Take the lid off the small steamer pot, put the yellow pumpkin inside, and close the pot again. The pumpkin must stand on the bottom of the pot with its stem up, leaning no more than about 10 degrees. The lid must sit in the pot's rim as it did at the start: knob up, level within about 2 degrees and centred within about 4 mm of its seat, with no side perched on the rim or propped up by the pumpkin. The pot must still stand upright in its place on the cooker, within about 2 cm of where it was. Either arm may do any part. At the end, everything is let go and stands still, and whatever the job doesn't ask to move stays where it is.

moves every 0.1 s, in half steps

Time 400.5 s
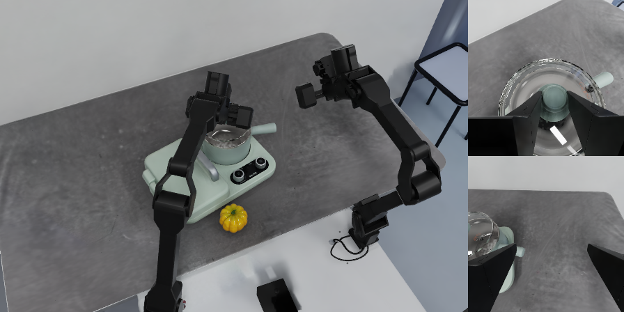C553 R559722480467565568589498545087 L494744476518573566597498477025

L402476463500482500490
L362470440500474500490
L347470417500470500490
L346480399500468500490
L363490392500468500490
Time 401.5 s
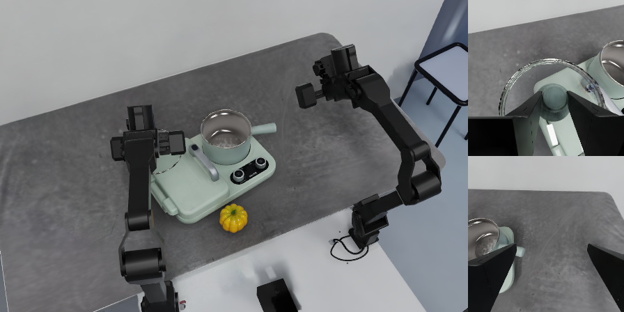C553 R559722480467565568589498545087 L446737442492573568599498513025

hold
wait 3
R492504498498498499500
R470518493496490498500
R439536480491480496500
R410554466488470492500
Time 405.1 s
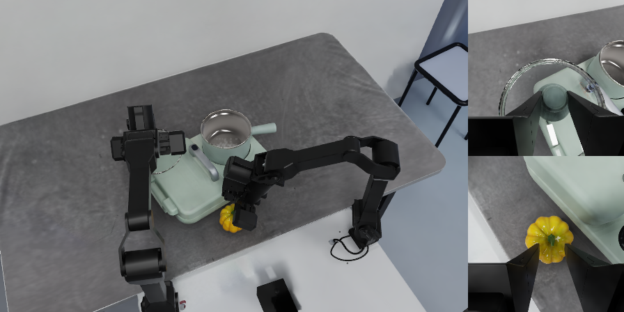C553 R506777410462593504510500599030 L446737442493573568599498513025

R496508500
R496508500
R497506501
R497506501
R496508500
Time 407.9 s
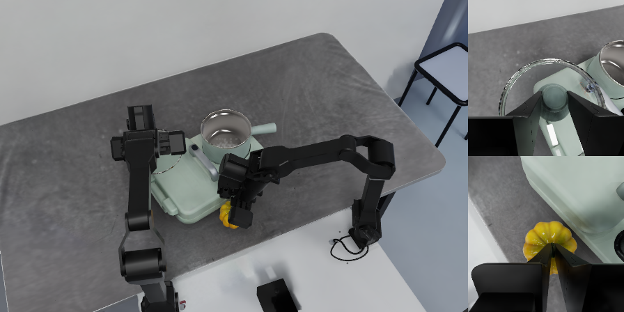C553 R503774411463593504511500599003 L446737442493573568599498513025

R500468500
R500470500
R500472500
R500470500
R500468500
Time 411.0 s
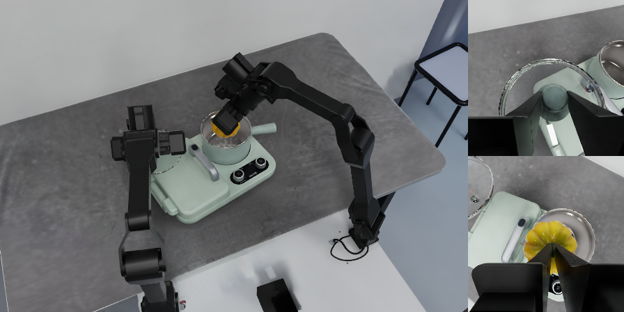C553 R497735462455585528551499586003 L446737442492573568599498513025

R501504498
hold
hold
R494534517496502494498
R483612554488508483498
R484680581483514474498
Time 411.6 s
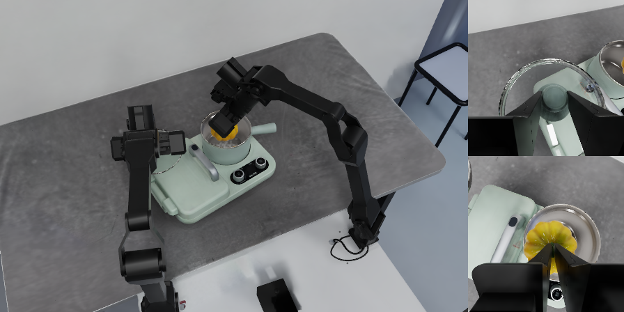C553 R496749468462589525554499584003 L446737442492573568599498513025

R494666565484512477498
R502582529492506489498
R499514506
R500496500
hold
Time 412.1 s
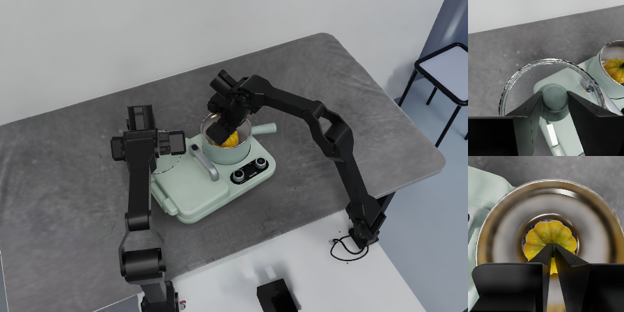C553 R496765474470593522557499582003 L446737442492573568599498513025

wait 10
R498504499
R500508500
R500510500
R500510500
R500508500
R501504498
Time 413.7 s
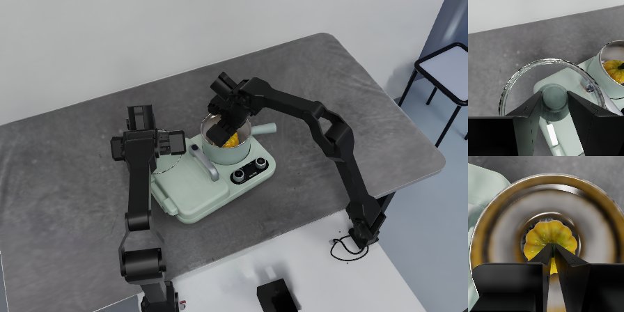C553 R496767474470593522557500582003 L446737442492573568599498513025

hold
hold
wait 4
R500500500500500500540
R502498501500500500540
R502492501500500500533
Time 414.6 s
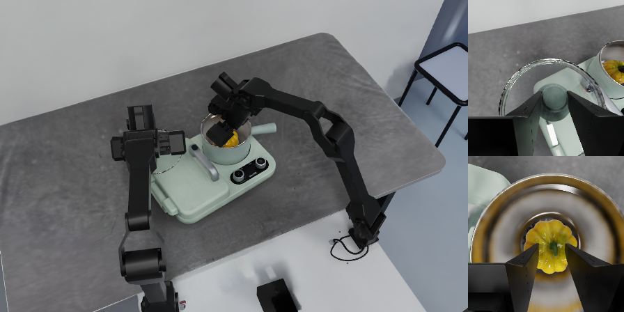C553 R497767474470593522557500582038 L446737442492573568599498513025

R500490500500500500511
R497490501
R497494501
R499496502
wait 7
R505486494
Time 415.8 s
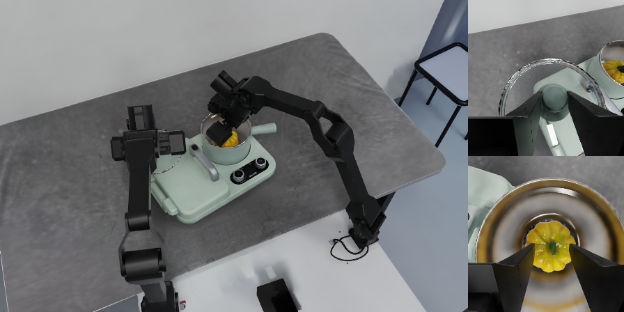C553 R496765474469593522557500582041 L446737442492573568599498513025

R528454478
R557414458
R583386437
R603380422
R614388417
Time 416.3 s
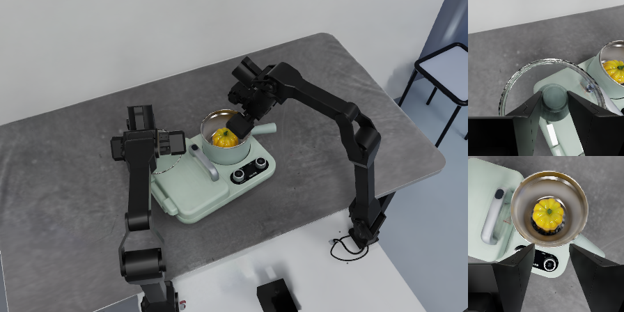C553 R511744463469592522557500582041 L446737442492573568599498513025

R611406419
R594432431
R561460454
R525486481
R504498495
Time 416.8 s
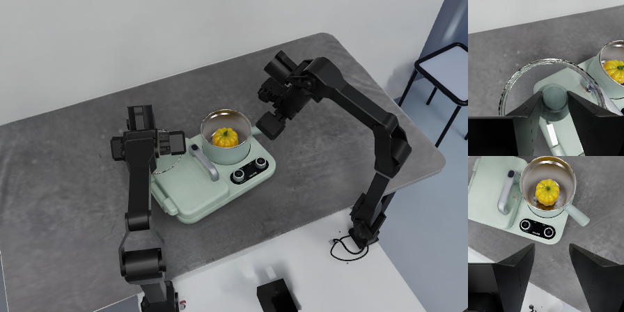C553 R530728449469592522557500582041 L446737442492573568599498513025

hold
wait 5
L507500510500502500490
L530500536500508500490
L564502570500518500490
L601506596500526500490
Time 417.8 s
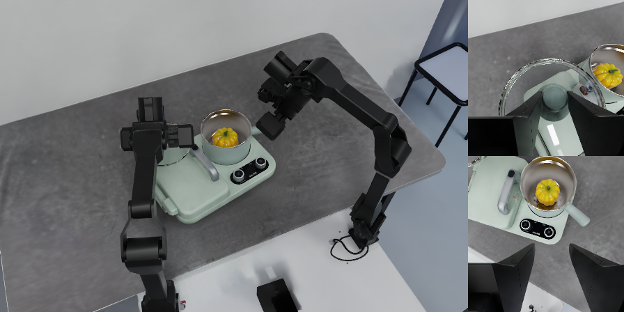C553 R530728449469592522557500582041 L455737451498573569600498505025

L626516608500530500490
L645526606500532500490
L655536593500532500490
L647540573500528500490
L622538551498522499490
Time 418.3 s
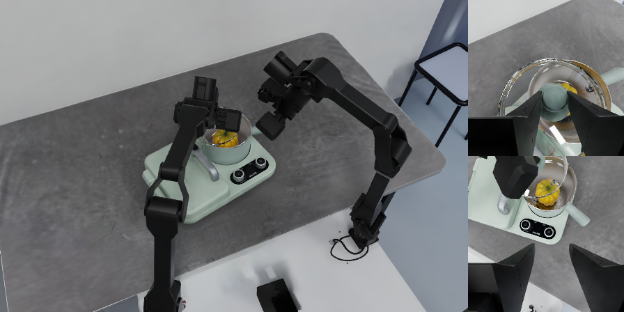C553 R530728449469592522557500582041 L487744473514573567598498481025

L575526529500514500490
L530510512
L504502502
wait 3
L500504500
L500508500
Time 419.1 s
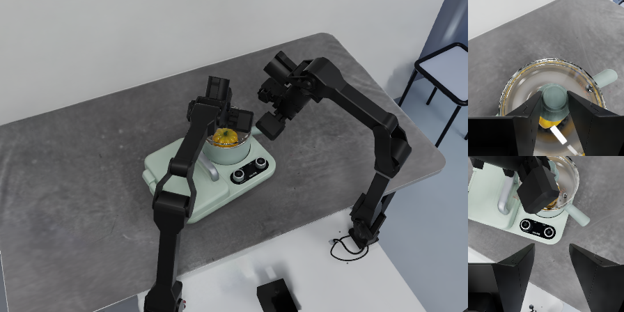C553 R530728449469592522557500582041 L497748477519573566597498475025

L499510502
L499510502
L500508500
L500510500
L500510500
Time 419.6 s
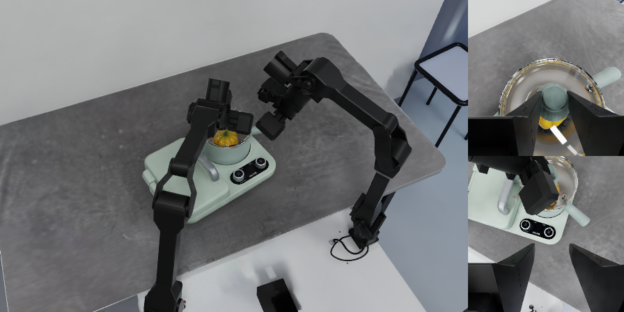C553 R530728449469592522557500582041 L496750477519573566597498475025

L500510500
L500508500
L500508500
L500506500
L500506500
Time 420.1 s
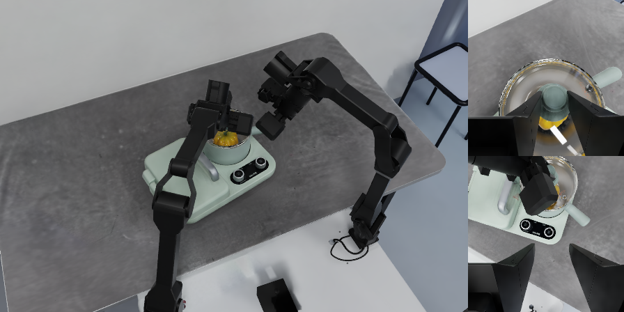C553 R530728449469592522557500582041 L497751477519573566597498475025

L500506500
L500504500
L500504500
L500504500
L500504500
L500504500
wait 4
L500502500498500499538
L500500500498500499538
L498498499500500500535
L501488498502500501514
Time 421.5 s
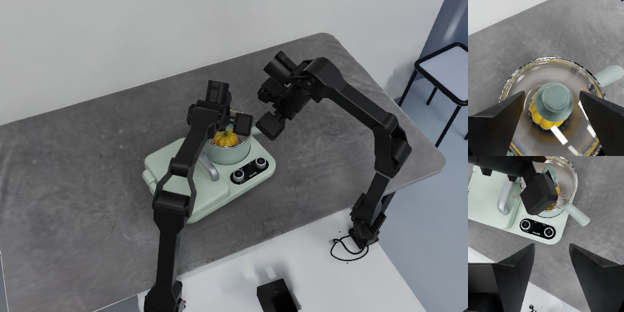C553 R530728449469592522557500582041 L496752477519573566597497475065

L501490498
L500492500
L500496500
L500496500
L502494501
hold
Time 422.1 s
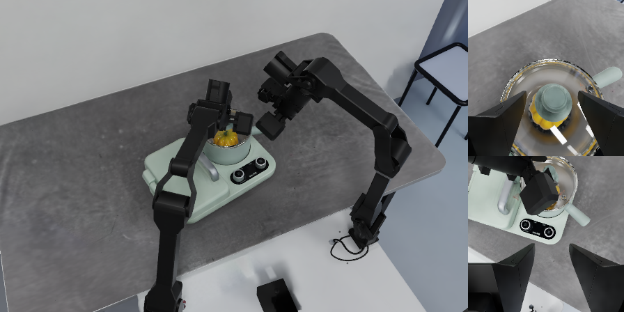C553 R530728449469592522557500582041 L497751477518573566597498475062

hold
hold
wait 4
L496478489
L492430465
L487394443
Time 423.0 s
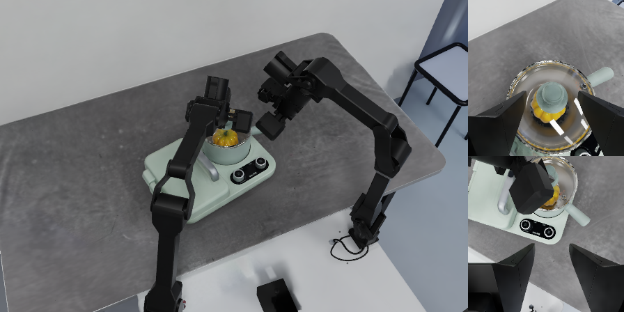C553 R530728449469592522557500582041 L495743473518573566597498475062

L485404447
L493456472
L499492493
L500504500
hold
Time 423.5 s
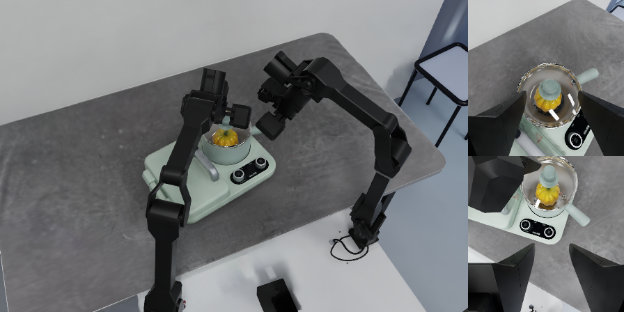C553 R530728449469592522557500582041 L494733468519573566597498475062

hold
hold
hold
hold
hold
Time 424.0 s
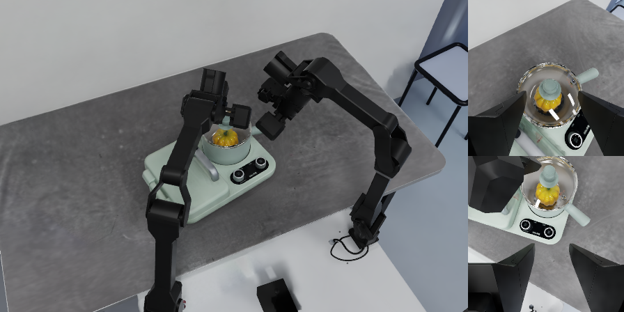C553 R530728449469592522557500582041 L494733468519573566597498475062

hold
hold
hold
hold
hold
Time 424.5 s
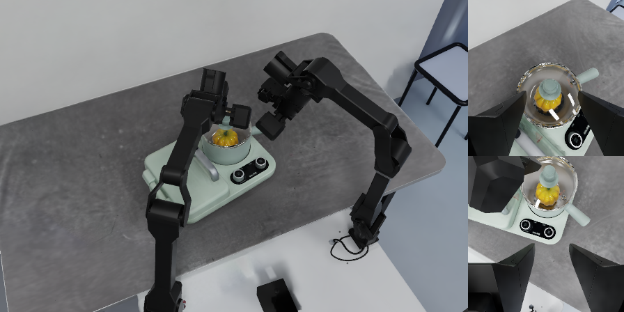C553 R530728449469592522557500582041 L494733468519573566597498475062

done
